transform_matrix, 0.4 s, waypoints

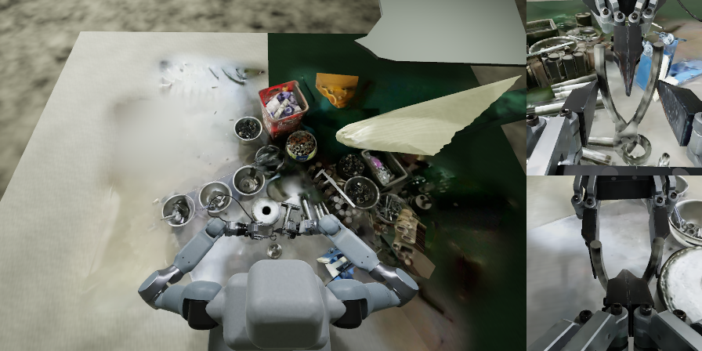R 306 -28 302, 1 85 -53, 100 0 2, 0. L 307 -19 306, 0 -96 -27, -100 1 -2, 48. Camera 60 46 1557, 41 -1 -91, -1 -100 1
right matrix: -0.017 1.000 0.012 0.306 0.532 -0.001 0.847 -0.028 0.847 0.021 -0.531 0.302; gripper: 0.000
left matrix: -0.019 -1.000 -0.005 0.307 -0.269 0.010 -0.963 -0.019 0.963 -0.018 -0.270 0.306; gripper: 0.048

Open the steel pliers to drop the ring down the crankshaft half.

right matrix: -0.005 1.000 0.013 0.287 0.529 -0.008 0.849 -0.026 0.849 0.011 -0.529 0.277
left matrix: -0.016 -1.000 -0.004 0.289 -0.264 0.008 -0.964 -0.019 0.964 -0.014 -0.264 0.282; gripper: 0.012
